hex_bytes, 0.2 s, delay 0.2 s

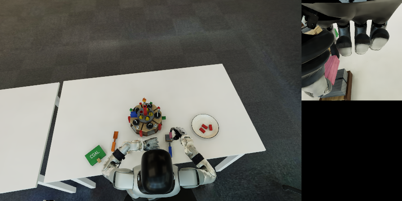R 115 1072 440, -50 87 -2, 1 -1 -100, 38, tips -13 -72 137, -15 -123 135, 2 -82 86, 16 -84 82, 28 -86 76. L -12 1056 367, 1 98 19, 100 -1 3, 51, tips 13 65 138, 10 130 135, 17 82 84, 30 83 78, 44 87 71. Camera 1121, -2 83 56, 100 2 0

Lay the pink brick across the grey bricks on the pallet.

8318148498007D1801FFF80080080080080080080080080080080080080080080076A7877BE79477A6394CC800800800800800800800800800800800800800800800
